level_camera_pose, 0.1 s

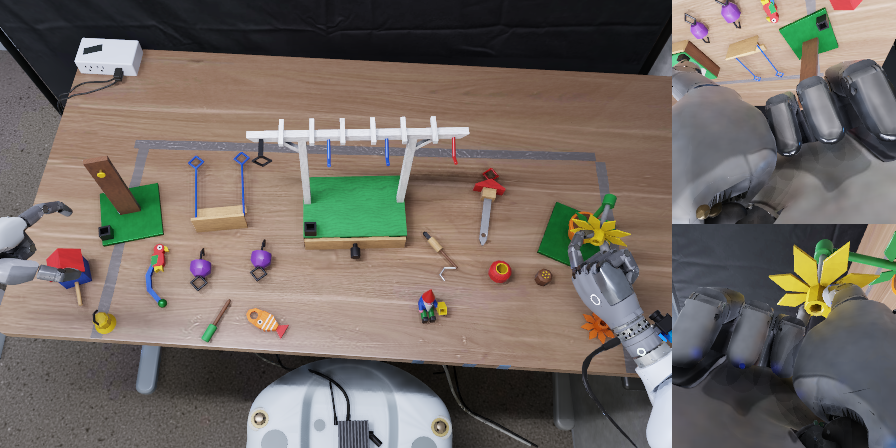R 471 968 435, 34 12 93, 78 52 -36, 20, tips -44 -152 233, -42 -180 234, -20 -146 137, 1 -146 132, 19 -154 122. L -427 853 367, 51 85 13, -32 5 95, 96, tips -48 118 233, -51 231 232, -8 146 136, 12 148 131, 31 153 121. Camera 1133, 0 90 43, 100 0 0
R618742359534512593578552464020t500500500i500500500m500500500r500500500l500500500 L393713342551585513468505595096t500500500i500500500m500500500r500500500l500500500

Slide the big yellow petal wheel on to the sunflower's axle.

R618742360534513593578552465000
